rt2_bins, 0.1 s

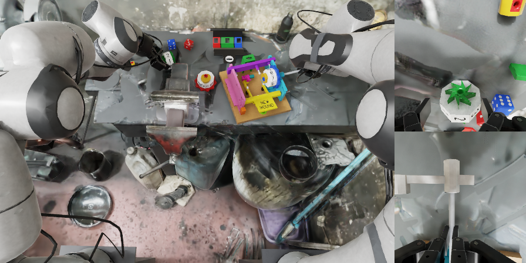R 680 -378 85, 20 3 -98, -94 -27 -20, 8. L 739 130 53, 20 -48 -85, 92 39 0, 74. Camera 72 -2 922, 39 0 -92, 2 -100 1

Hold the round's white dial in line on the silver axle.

0 128 128 128 128 128 128 255 128 127 126 128 128 128 43
